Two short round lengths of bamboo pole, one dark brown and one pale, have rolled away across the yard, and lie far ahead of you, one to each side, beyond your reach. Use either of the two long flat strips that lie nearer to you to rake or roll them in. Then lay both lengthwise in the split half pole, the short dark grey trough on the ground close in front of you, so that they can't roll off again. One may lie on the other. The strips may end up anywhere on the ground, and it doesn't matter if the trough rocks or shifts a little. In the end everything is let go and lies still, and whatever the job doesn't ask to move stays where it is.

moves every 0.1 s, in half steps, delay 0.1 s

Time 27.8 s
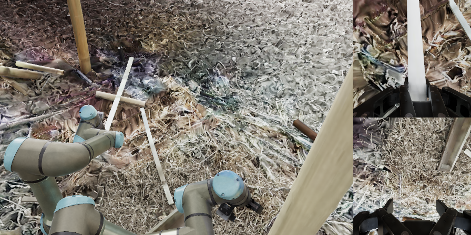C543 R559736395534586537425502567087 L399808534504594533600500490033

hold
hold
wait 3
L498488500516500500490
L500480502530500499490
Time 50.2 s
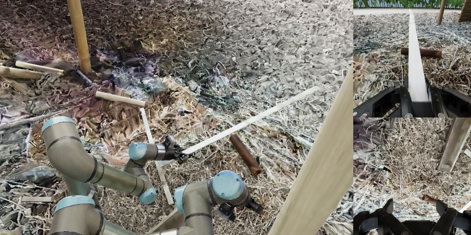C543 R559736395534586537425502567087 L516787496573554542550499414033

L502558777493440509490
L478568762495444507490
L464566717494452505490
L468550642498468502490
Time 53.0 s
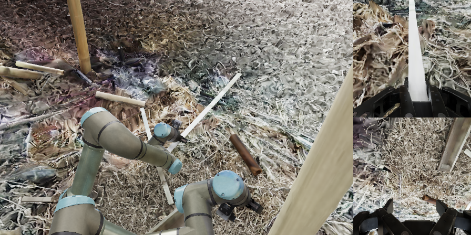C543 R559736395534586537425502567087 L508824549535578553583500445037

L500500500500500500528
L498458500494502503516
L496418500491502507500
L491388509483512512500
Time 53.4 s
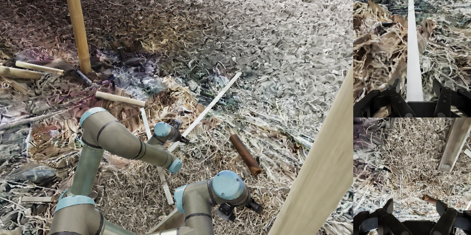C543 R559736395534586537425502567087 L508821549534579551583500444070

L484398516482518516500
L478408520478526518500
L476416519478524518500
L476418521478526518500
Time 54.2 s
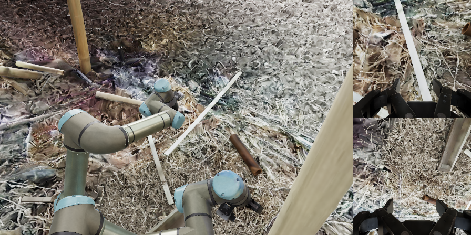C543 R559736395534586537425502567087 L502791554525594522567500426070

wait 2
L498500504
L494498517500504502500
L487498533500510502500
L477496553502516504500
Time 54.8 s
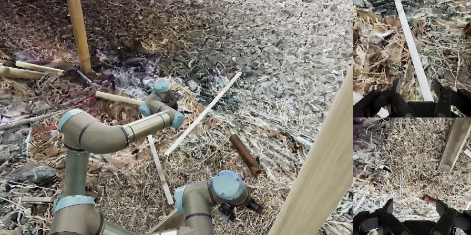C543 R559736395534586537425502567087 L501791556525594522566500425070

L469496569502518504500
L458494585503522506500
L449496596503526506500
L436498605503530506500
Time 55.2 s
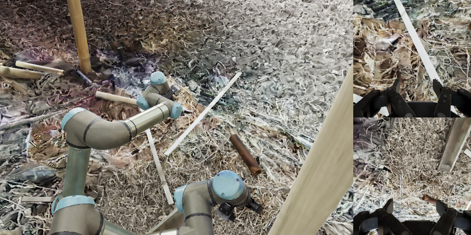C543 R559736395534586537425502567087 L495790569525595520556503417070

L423500610505530506500
L409500616505532506500
L397504615505534506500
L385506614505538506500
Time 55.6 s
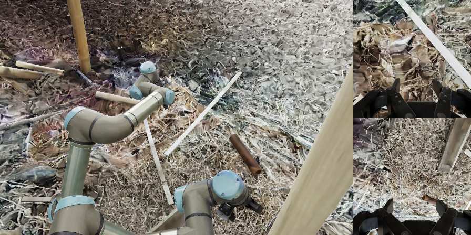C543 R559736395534586537425502567087 L480790589525595518538507408070

L374510609506538503500
L366510602506536503500
L359514593506536501500
L354516583508536501500
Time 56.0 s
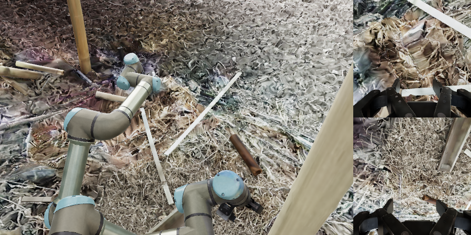C543 R559736395534586537425502567087 L457791609527595515515512402070

L354518571508534501500
L357518559508532501500
L362518548508530501500
L371520537508528499500
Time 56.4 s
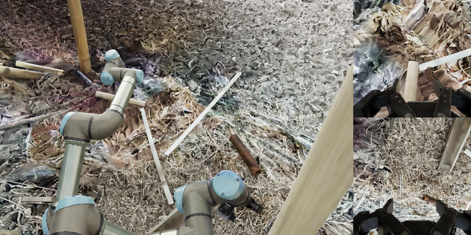C543 R559736395534586537425502567087 L431794621529595514494517402070

L384518528508524499500
L400516520508520499500
L417514514506516499500
L439510508504512500500
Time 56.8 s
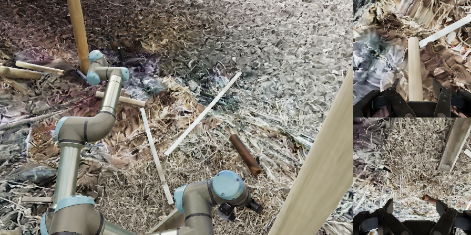C543 R559736395534586537425502567087 L410797626532594514479522405070

L464506504502508500500
L486504501
hold
hold
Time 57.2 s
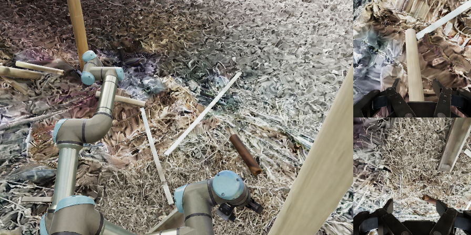C543 R559736395534586537425502567087 L404798627532594514475523406070

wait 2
L511530507499494506500
L530582517498482516500
L540604520498478522500
L529564511501486514500
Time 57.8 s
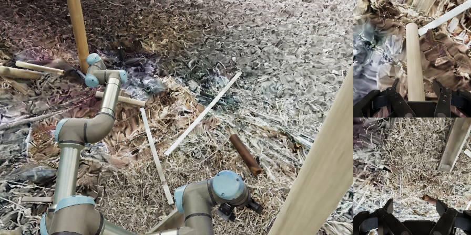C543 R559736395534586537425502567087 L406808629526595515480521404070

L508512503502496504500
L502494500
L500494500
L500496500
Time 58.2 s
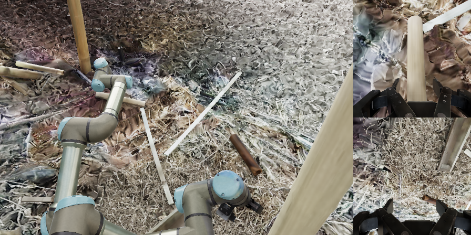C543 R559736395534586537425502567087 L409813630522596516483520404070

L500496500
L500496500
L500494500
L500494500
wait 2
L500498500500500500486
L502502502500500500486
L502504502500500500487
L502508502
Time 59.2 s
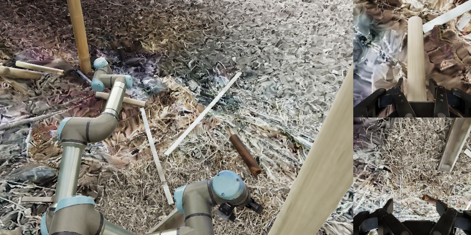C543 R559736395534586537425502567087 L409812630522596517483521404056

L502510502
L502512500
L502512500
L504510502
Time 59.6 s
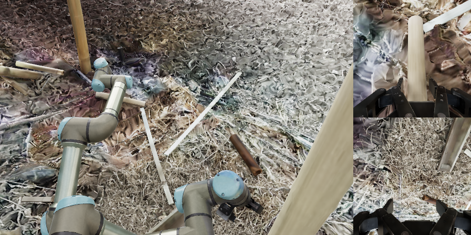C543 R559736395534586537425502567087 L409813630522596517483521404056

L504508502
L504510502
L504512500
L504510502
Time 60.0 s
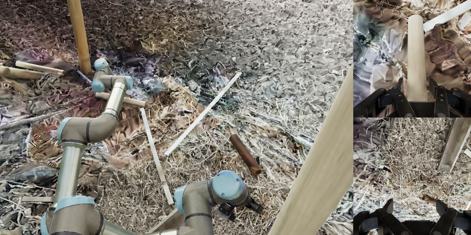C543 R559736395534586537425502567087 L409814630522596517483521404056

L504512502
L504510502
L504510502
L504510502
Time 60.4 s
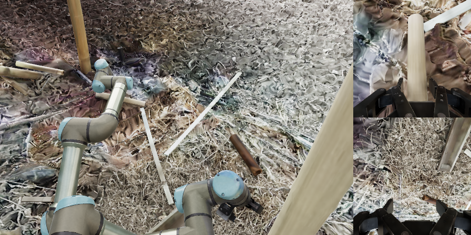C543 R559736395534586537425502567087 L409815631522596517483521404056

L504512502
L504510502
L504512500
L504512500
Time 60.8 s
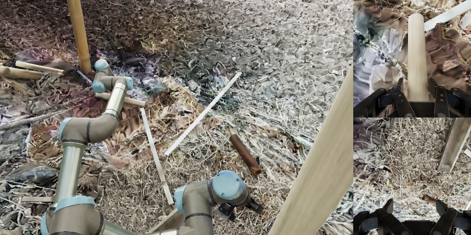C543 R559736395534586537425502567087 L409816631522596517483521404056

L502510500
L502506502
L502506500
L502506500
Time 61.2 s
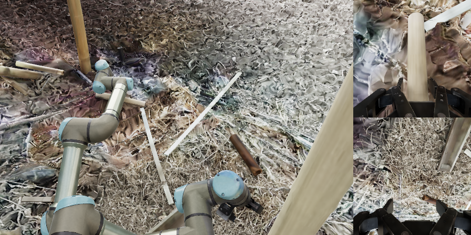C543 R559736395534586537425502567087 L410817631522596517483521404056

L502504500
hold
hold
L502504500498500502460
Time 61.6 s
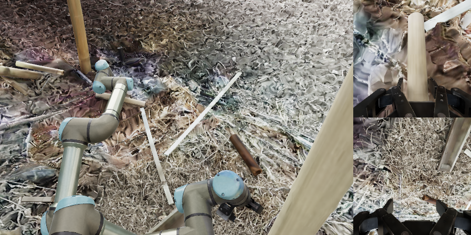C543 R559736395534586537425502567087 L410817631522596517483521404056

L502502500498500502460
L502502500500500502460
L502502500500500500460
L502502500500500500460
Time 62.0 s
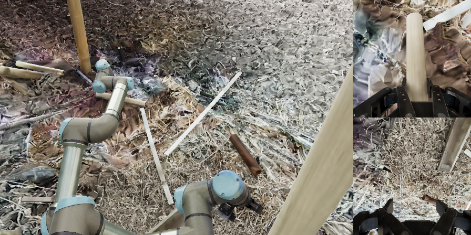C543 R559736395534586537425502567087 L410817631521596516483520404042

L502502500500500500460
L506460495
L509418491
L520386478
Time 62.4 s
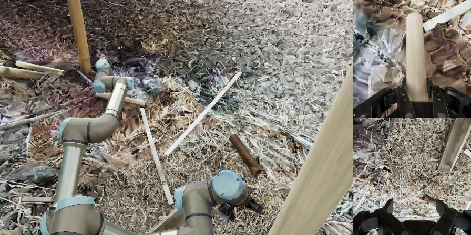C543 R559736395534586537425502567087 L410813630521596516483520404042

L529388467
L534392456
L536394456
L521432472
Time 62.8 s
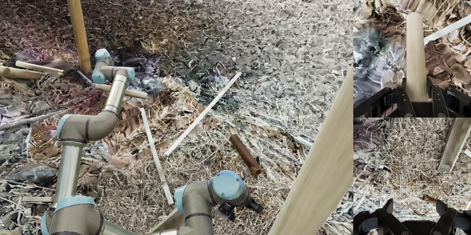C543 R559736395534586537425502567087 L415793624521596517483520404042

L511470489
hold
hold
hold
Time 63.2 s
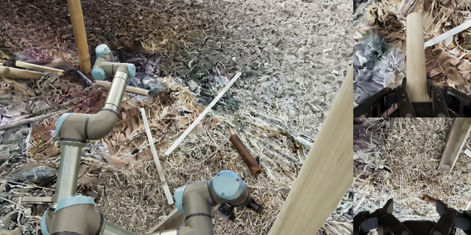C543 R559736395534586537425502567087 L417787622521596517483521404042

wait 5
L514500495498504500490
L549500485498510500490
L601498466496522500490
L655496442496534502490
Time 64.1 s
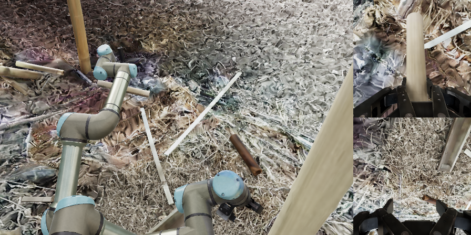C543 R559736395534586537425502567087 L422788620521597515479519404042

L698492412496544502490
L731496380494554505490
L752498344494562505490
L760498307492570505490
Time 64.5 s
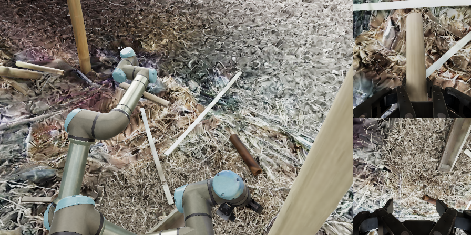C543 R559736395534586537425502567087 L458788603522597505452515414042

L663500365496546502490
L657500341494550503490
L664508296494560505490
L646506316494554505490
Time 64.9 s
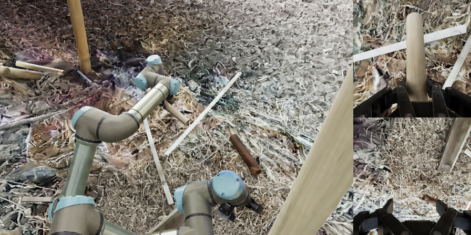C543 R559736395534586537425502567087 L492789574519598494425511435042

L621508305496554502490
L615516265494564505490
L601514287494556505490
L569516288494556505490
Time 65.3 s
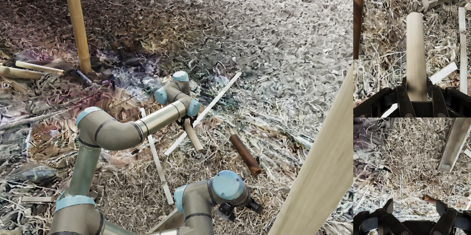C543 R559736395534586537425502567087 L518791533512598484405506469042

L548524260492562505490
L543520285494556503490
L514520300494554503490
L490530286494560505490
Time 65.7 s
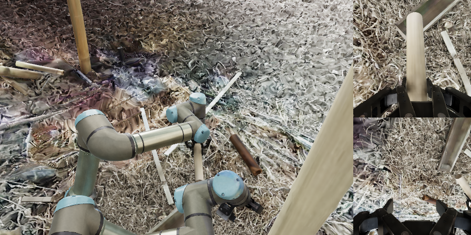C543 R559736395534586537425502567087 L526795495502597477400503502042

L467544216491580507490
L441544253493572507490
L424544287493568507490
L416542324493560507490
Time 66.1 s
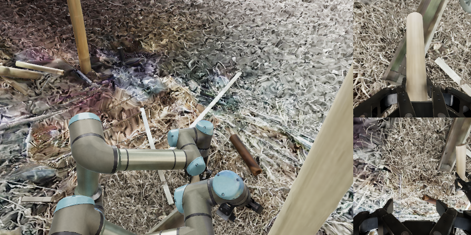C543 R559736395534586537425502567087 L519803451487596475411500545042

L417538360494552505490
L425532393494542503490
L442524425496530502490
L464514457498518502490
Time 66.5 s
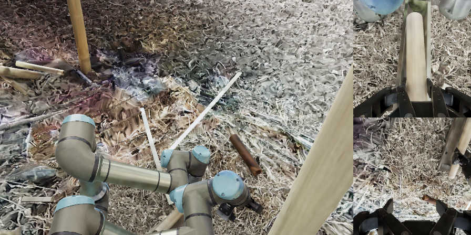C543 R559736395534586537425502567087 L505810426477594477429500571042

L484506482500508500490
L496500496
hold
hold
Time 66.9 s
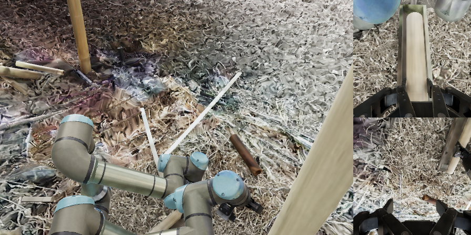C543 R559736395534586537425502567087 L502811422475594478433500575042

hold
L493508495
L487518489
L482524484
L487518487
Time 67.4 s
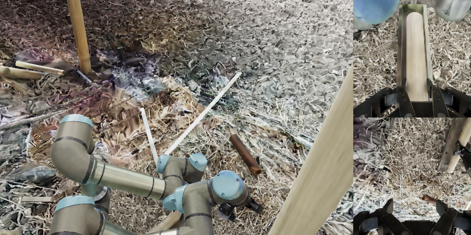C543 R559736395534586537425502567087 L501813421475594478434500575042

L489516487
L489518489
L487520487
L487518489
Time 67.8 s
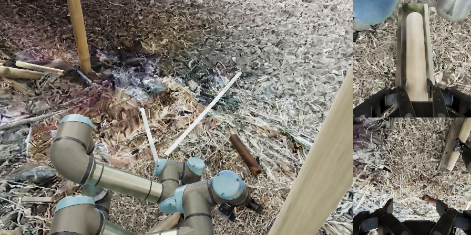C543 R559736395534586537425502567087 L498816419475594478434500575042

L491512491
L493512495
L496514496
L496516496
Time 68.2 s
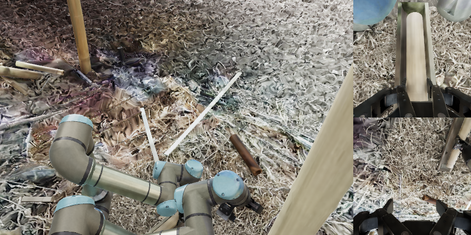C543 R559736395534586537425502567087 L497818418475594478434500575042

L495514494
L495512494
L496512496
L496512496
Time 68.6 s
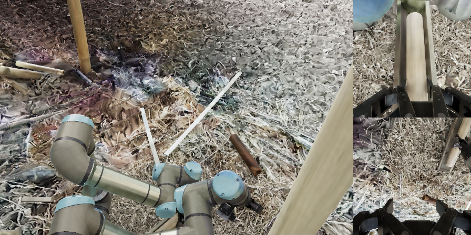C543 R559736395534586537425502567087 L496821417475594478434500575042

L498508498
L498508498
L500508498
L498508498
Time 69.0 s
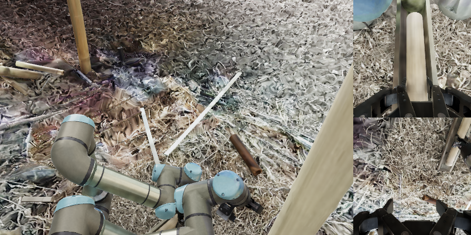C543 R559736395534586537425502567087 L496822417475594478434500575042

L498508498
L498506498
L500508498
L498506498
